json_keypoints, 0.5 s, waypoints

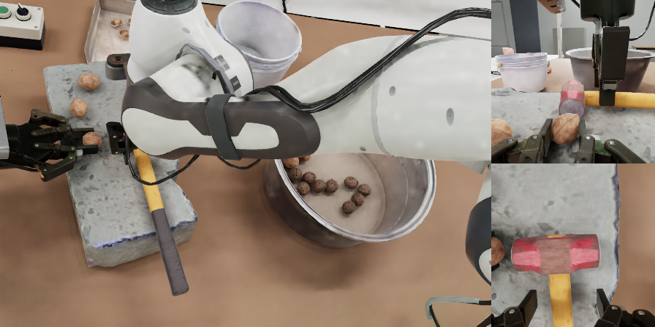R 422 -45 124, -2 -1 -100, 22 -97 0, 70. L 454 58 114, 23 -96 -16, -97 -24 0, 33. Camera -18 11 847, 49 -28 -83, -12 -96 25
{"right": {"points": [424.3, -44.5, 244.0, 411.4, -1.1, 124.0, 431.6, -89.2, 124.0]}, "left": {"points": [426.2, 173.3, 133.1, 428.7, 51.9, 114.4, 479.9, 64.4, 114.3]}}

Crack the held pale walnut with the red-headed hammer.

{"right": {"points": [427.2, -35.9, 237.8, 417.1, 8.2, 117.9, 436.5, -79.7, 117.7]}, "left": {"points": [428.2, 173.2, 128.8, 447.3, 56.1, 107.6, 466.9, 61.1, 107.7]}}
